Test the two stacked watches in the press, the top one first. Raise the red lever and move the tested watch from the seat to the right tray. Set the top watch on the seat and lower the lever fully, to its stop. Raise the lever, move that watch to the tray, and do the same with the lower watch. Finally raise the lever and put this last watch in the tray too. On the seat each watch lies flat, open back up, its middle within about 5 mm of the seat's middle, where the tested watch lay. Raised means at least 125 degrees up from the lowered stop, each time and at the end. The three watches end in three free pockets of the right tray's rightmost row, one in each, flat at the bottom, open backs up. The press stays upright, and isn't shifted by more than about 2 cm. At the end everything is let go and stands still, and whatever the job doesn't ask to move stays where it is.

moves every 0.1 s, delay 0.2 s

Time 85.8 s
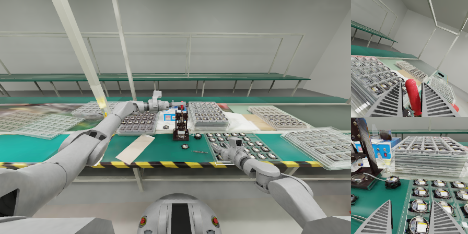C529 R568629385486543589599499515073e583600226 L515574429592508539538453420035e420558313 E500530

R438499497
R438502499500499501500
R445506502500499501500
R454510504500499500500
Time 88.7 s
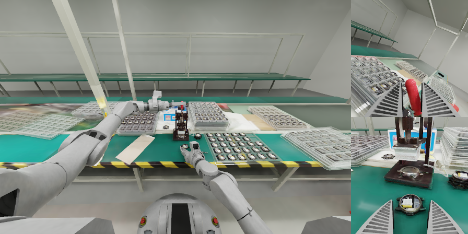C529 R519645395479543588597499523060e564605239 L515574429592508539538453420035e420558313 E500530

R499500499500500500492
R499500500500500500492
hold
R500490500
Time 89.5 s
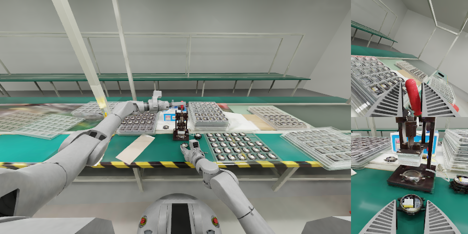C529 R519638395480542588597499523053e562605240 L515574429592508539538453420035e420558313 E500530

R481485512504516501490
R480493512504516502490
R483496511503514502490
R490498507502507501490
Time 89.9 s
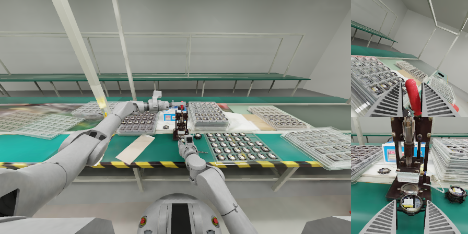C529 R515632398494539592600498507053e552604241 L515574429592508539538453420035e420558313 E500530

R495498503
hold
hold
hold
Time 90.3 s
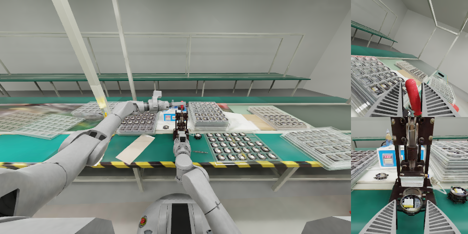C529 R511631400502537593600499499053e544602243 L515574429592508539538453420035e420558313 E500530

R501503510
R501506519
R502508530
R501509536
R501506532
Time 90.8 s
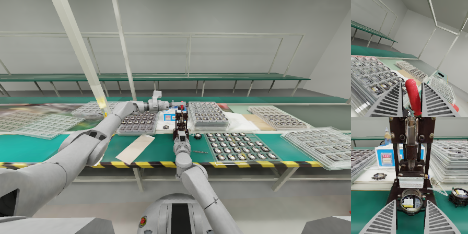C529 R512633405502537593600498498053e543602247 L515574429592508539538453420035e420558313 E500530

R500502525
R499501513
R499501505
R499503501
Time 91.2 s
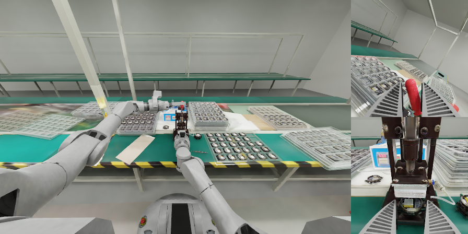C529 R512636416502537593600498498053e542601257 L515574429592508539538453420035e420558313 E500530

R500504500
R500503500e505501503
R500502500e505501503
hold
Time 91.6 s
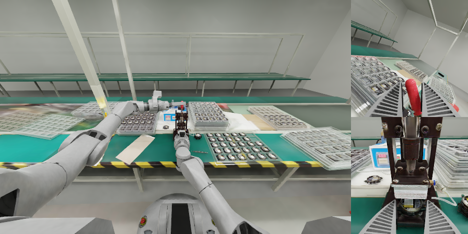C529 R512637416502537593600499498053e542601258 L515574429592508539538453420035e420558313 E500530

hold
hold
hold
hold
hold
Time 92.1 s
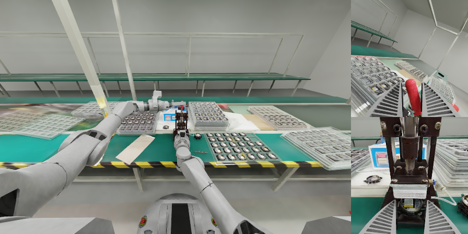C529 R512637417502537593600499498053e543601258 L515574429592508539538453420035e420558313 E500530

hold
R500500500499500500522
R500500500499500500522
R500500500500500500515
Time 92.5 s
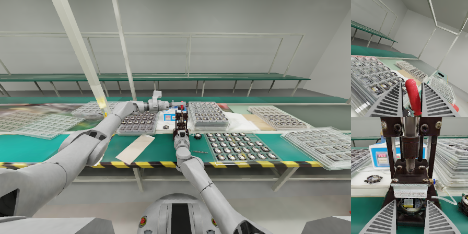C529 R512637416502537593600499498059e543601258 L515574429592508539538453420035e420558313 E500530

R501499500
R501500500
hold
hold
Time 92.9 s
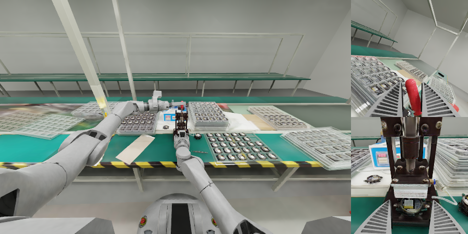C529 R512637417502537593600499498073e543601258 L515574429592508539538453420035e420558313 E500530

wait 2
R500497492
R499494484
R500492469 L499497494508500504500
R501490458 L499494489516501507500
R507492457 L498494480525502510500
R513494460499498499500 L498494473530503512500
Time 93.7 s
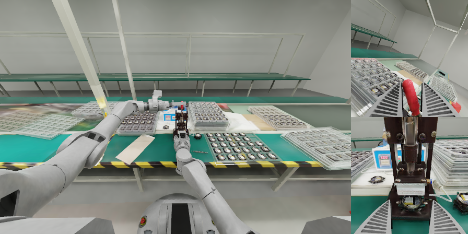C529 R512632406502536593600500498073e545603249 L515572427592508539539464416035e417561310 E500530

R525498471499495499500 L499500469532503513500
R533501480499493499500 L500506468532503514500
R542502486500492498500 L501512468532504514500
R544503489500490498500 L501516469532504514500
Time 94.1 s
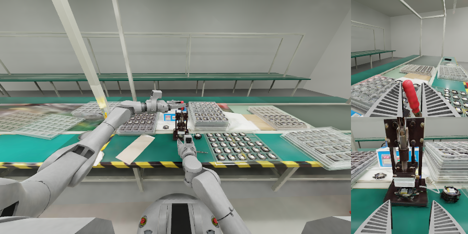C529 R519629396497537593600500503073e553604238 L514570418591507540539506408035e411566302 E500530

R535504492499492498500 L501520473533504514500
R523503493499495499500 L501523475534504515500
R510503495 L500526479535504515500
R504502498 L500528482536504515500
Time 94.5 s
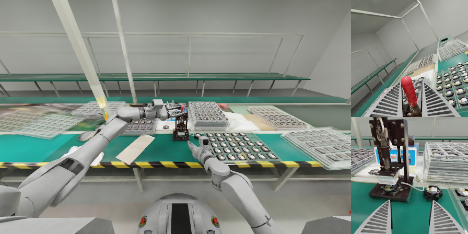C529 R534630392487537592599499514073e568604233 L514576407592508539529556422035e407571295 E500530

L500529488536504515500
L501529491536505515500
L502525496533505514500
L502519500530504512500
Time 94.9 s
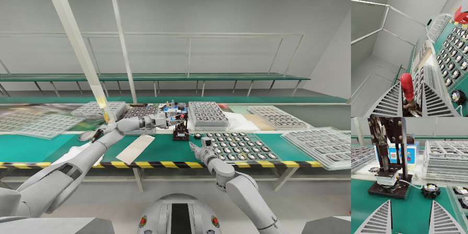C529 R536631392486538592599499516073e571604232 L514588402591509540508592462035e407572293 E500530

L503513502524503509500
L503511502519503507500
L501507502514502505500
L501507503510502504500
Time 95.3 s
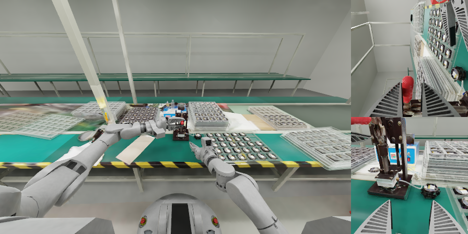C529 R536630392486538592599499516073e571604232 L514597403592508539489599504035e409571296 E500530

L501507504509501504500
L500506504508500504500
L500503503504500502500
L499503501
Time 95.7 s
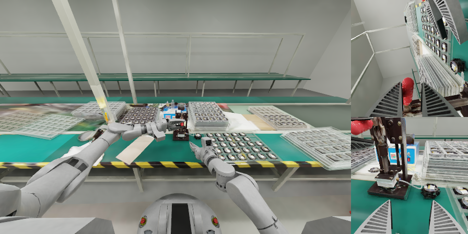C529 R536630392486538592599499516073e571604232 L514599404592508538485597518035e409570297 E500530

L499503501
L500504500
L500504500
L500504500
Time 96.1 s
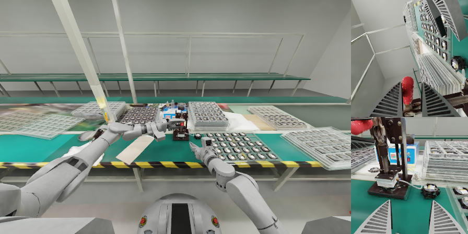C529 R536630392486538592599499516073e571604232 L514599404592507538485597518035e409570298 E500530

L500503500
L500503500
R492500502500502500500 L503498498491499498500
R484500505500503500500 L506492496482499494500
R470501510500505500500 L506482492473498488500
R462501514500508500500 L504477493470497486500
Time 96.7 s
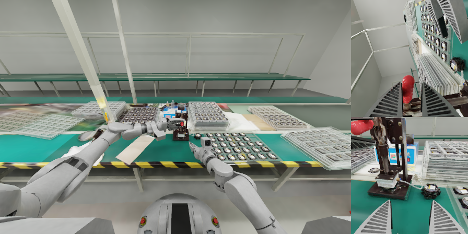C529 R533630392488537592599499513073e567604234 L515597404592509539488599506035e410571297 E500530

R474499510500505500500 L503482492477499489500
R475497512501505500500 L501478496475498488500
R484499508501504500500 L501483498481499492500
R473498510500504501500 L499481499477498490500
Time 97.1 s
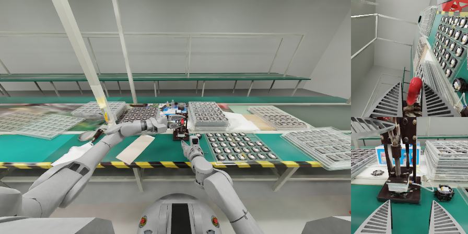C529 R522631396497538593600498504073e556604238 L516590402592509539505595468035e410574294 E500530

R477499510500505500500 L498473504467497485500
R475497509501504501500 L497470509463496484500
R489497505 L497472515463496484500
R495497502 L498474520464496484500
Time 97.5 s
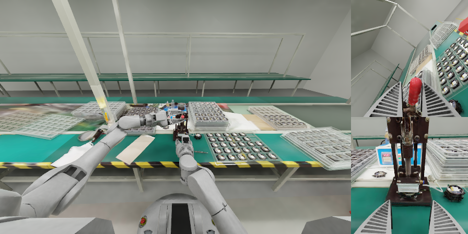C529 R514632399501538593600500499073e548604242 L515583403592508538519575437035e409575293 E500530

R499498501 L500477525465497485500
R499498501 L501479528466497485500
L500485532467496486500
L500490532467496486500
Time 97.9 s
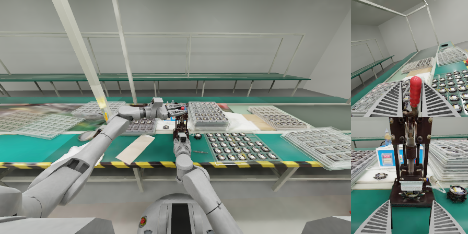C529 R512631399502537593600500498073e545603243 L515574412592508538536521409035e411571298 E500530

L501497532467496486500
L501501532468497486500
L501503525475497489500
L501502518481498492500
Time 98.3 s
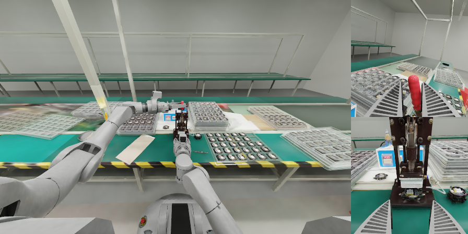C529 R512631400502537593600500498073e545603243 L515573423592508539539476411035e416566306 E500530

L501499509490499495500
L501496503497500498500
L501496501
L501496500
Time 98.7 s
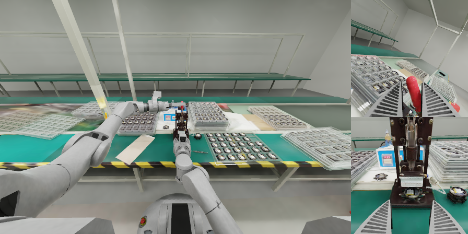C529 R512631400502537593600500498073e545603243 L515575429592509539539453421035e421560313 E500530

L502497499
L502497499
L501497499
L501499500
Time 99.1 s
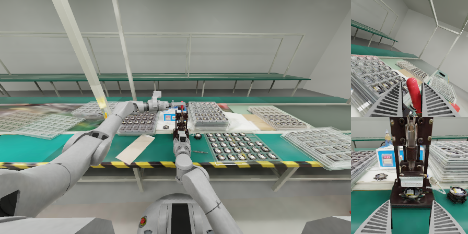C529 R512631400502537593600500498073e545603243 L515574429592509539538453420035e421559313 E500530

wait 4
R501503507499499500500
R501506515
R503511526500498500500
R502512533
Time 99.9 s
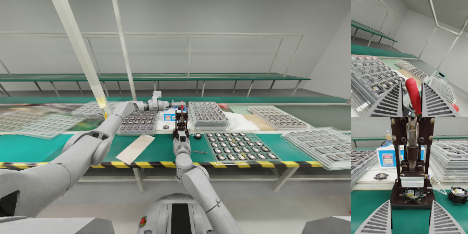C529 R512632402502538593600499499073e545603246 L515574429592508539538453421035e421559313 E500530

R504508529501499500500
R501504523
R501504518
R501503515
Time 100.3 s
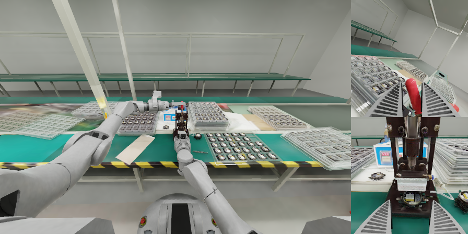C529 R512636412500537593600498501073e545603254 L515574429592508539538453421035e421559313 E500530

R501501509
R501499504
hold
hold
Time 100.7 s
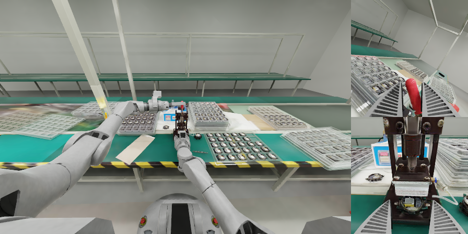C529 R512638416500537593600498501073e544602258 L515574429592508539538453421035e421559313 E500530

hold
R501499501499500501472
R501499501500500501472
R501499500500500500489
R501500500500500500493
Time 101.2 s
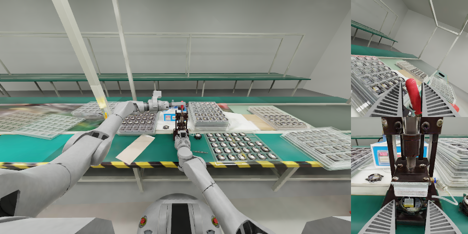C529 R512637417499537593600499501055e544602258 L515574429592508539538453421035e421559313 E500530

R501501500500500500493
R501501500500500500493
R500499499
R500497499
R500494490
R500493480
R501493467
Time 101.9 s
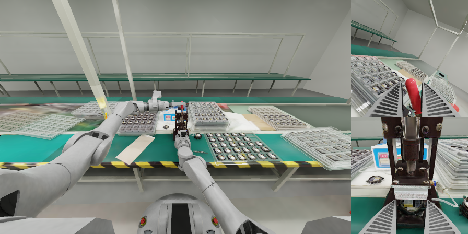C529 R512636416499537593600499501053e545602257 L515574429592508539538453421035e421559313 E500530

R502492459
R514495463
R525498471
R540501480498500499490
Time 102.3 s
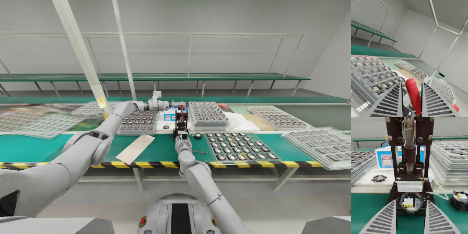C529 R514631403499536593600500501053e549604246 L515574429592508539538453421035e421559313 E500530

R547503485
R558503491
R565504494499498499490
R568504500
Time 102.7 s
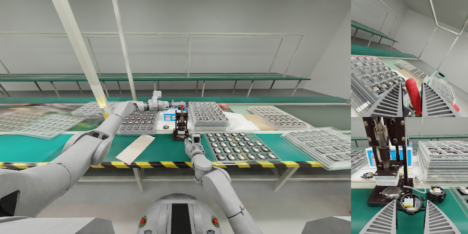C529 R531631398499538593600500501053e557605239 L515574429592508539538453421035e421559313 E500530

R567504504498499499490e528499500
R566503508e526498505
R565503509
R567504509
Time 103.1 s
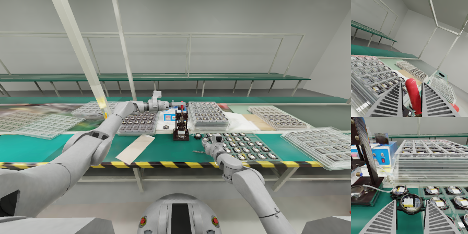C529 R560631400498539592600500502053e571605237 L515574429592508539538453421035e421559313 E500530

R568503510499499499490
R568503511
R569501512499499499490
R569500512
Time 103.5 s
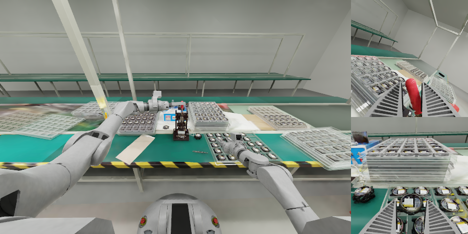C529 R592632404497540591600500503053e584602242 L515574429592508539538453421035e421559313 E500530

R571499513e524490524
R571499514499500500490e523489527
R571499514
R573499513
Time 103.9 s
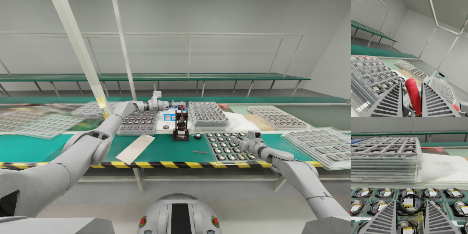C529 R616633408496542591600500504053e594599249 L515574429592508539538453421035e421559313 E500530

R574501512
R569503510500500498490
R562503508
R545502506
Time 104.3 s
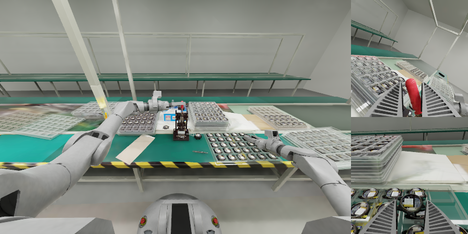C529 R644635412495543590600501505053e603593262 L515574429592508539538453421035e421559313 E500530

R531500505
R514500504
R505498502
R500500501
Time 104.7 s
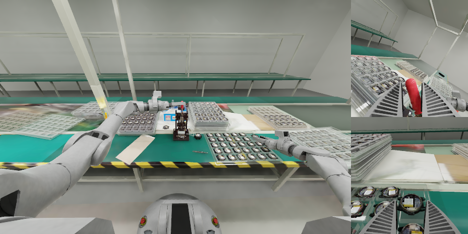C529 R660637414496542590600500505053e607587273 L515574429592508539538453421035e421559313 E500530

hold
hold
R500506500
R500510501
R500510501
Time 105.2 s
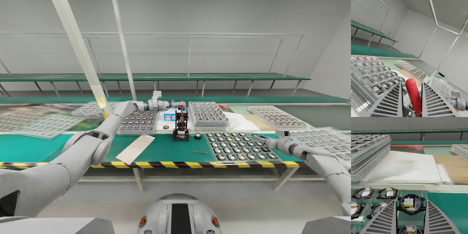C529 R661637414496542591600499505053e607586274 L515574429592508539538453421035e421559313 E500530

R499509501
R499507501
R499506501
R499503501
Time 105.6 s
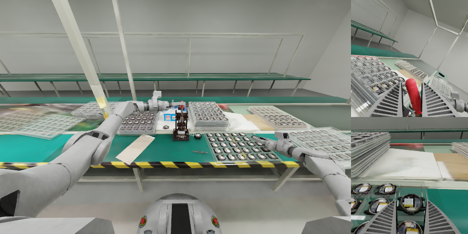C529 R661641414496542590600499505053e606586276 L515574429592508539538453421035e421559313 E500530

hold
hold
hold
R499501500500500500522 L494498496502499501509
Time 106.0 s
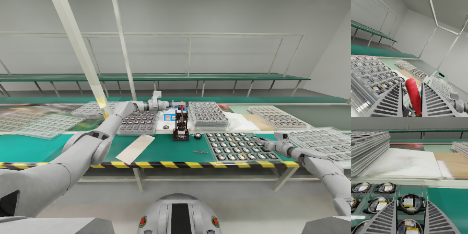C529 R661641414496542591600499505053e605586277 L515574429592508539538453421035e421560313 E500530

R499501500500500500522 L488497493504499502509
R500501500500500500515 L477498488504499502506
L471498486504499502500
R500492497 L464499483
